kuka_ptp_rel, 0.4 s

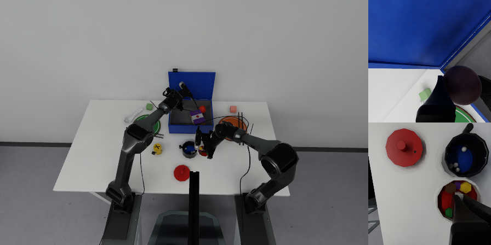R joints 34 92 -54 17 47 -60, 231 -81 98, 2 29 -96, 99 -10 -1, 6. L joints -29 127 -112 31 50 9, 526 80 146, 62 7 -78, -62 -57 -55, 52. Camera -194 15 988, 55 1 -83, 1 -100 -1

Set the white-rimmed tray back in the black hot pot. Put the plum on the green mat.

R: PTP_REL {A1 3.87, A2 8.31, A3 -9.89, A4 -0.70, A5 1.33, A6 1.69}
R: GRIP(0.0)
L: PTP_REL {A1 4.29, A2 -11.61, A3 28.62, A4 11.37, A5 -12.43, A6 -16.97}
L: GRIP(38.4)
